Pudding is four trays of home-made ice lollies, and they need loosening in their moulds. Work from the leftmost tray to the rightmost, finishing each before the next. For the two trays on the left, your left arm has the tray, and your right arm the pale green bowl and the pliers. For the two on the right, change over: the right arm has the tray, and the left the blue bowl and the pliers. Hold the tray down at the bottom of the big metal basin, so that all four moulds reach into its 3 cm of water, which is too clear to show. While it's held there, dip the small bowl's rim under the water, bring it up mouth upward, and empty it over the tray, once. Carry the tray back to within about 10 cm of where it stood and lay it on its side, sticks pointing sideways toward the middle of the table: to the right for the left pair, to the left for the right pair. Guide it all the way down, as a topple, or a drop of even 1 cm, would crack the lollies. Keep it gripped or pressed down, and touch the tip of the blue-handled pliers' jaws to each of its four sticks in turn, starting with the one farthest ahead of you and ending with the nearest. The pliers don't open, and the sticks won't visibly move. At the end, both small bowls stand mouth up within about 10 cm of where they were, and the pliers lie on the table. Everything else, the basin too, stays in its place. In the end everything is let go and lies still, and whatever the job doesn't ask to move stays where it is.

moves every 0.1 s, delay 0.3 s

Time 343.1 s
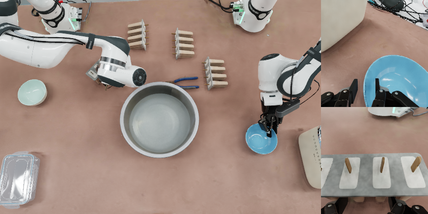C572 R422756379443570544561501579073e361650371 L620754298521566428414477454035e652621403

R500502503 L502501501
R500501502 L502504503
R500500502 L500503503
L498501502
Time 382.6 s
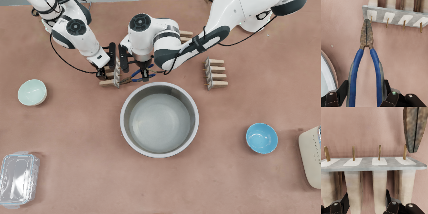C572 R422758379505600499504499400061e365599416 L474739368492600501484498599065e589632393

R500503501 L504498494
R500503501 L502495491
R500503501 L501494491
R500503501 L500494493
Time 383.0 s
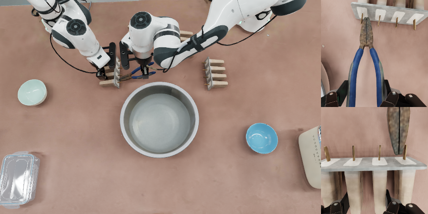C572 R422758379505600499504499400061e365599416 L474741372492600501485498599065e589632393

R500503501 L500496495
R500503502 L500497495
R501503502 L500498496
R501503503 L500500497
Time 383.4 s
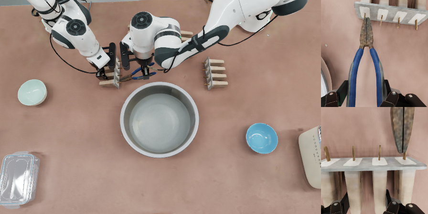C572 R422758378505600499503498400061e365599416 L474740371492600500484498599065e590632393

R501503503
R501503503 L499503502
R501503503 L498503503
R501503503 L498503503
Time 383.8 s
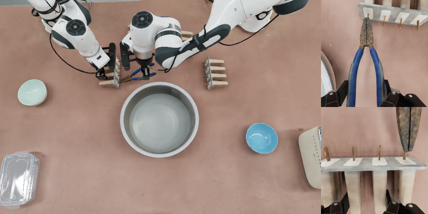C572 R422758378505600499503498400061e365599416 L475739370492600499483499599065e590631393

R501503503 L498503503
R501503503 L498503503
R501503503 L498503503
R501503503 L499502502
R501503503 L499502501
R501503503
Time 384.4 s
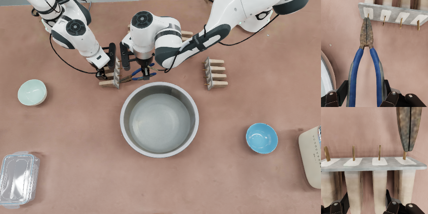C572 R422758378505600499503498400061e365599416 L474739370492600499484500599065e590631393

R501503503
R501503503
R501503503 L499499500
R501503503 L499497500
R501503503 L499493503
R501503503 L499489506
R501503503 L500486513
R501503503 L500483520
R501503503 L502487524
R501503503 L506491526
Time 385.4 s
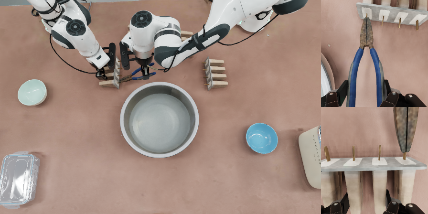C572 R422758378505600499503498400061e365599416 L474739371492600499484500599065e590631394

R501503503 L508497521
R501503503 L509500515
R501503503 L507502508
R501503503 L505504504
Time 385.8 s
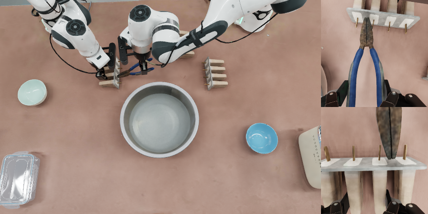C572 R422758378505600499503498400061e365599416 L472738377491600501484498599065e589630394

R501503503 L504504501
R501503503 L503505499
R501503503 L503504499
R501503503 L503504500
